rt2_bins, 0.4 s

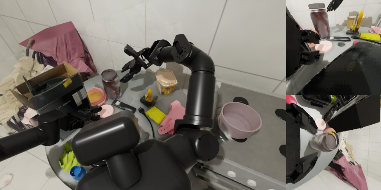R 627 -222 160, 40 66 -64, 86 -51 0, 82. L 516 -18 42, 43 -63 -65, -37 54 -76, 30. Camera -111 20 808, 60 -33 -73, -50 -87 -1

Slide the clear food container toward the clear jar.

0 128 128 128 128 128 128 0 128 128 127 129 128 129 156
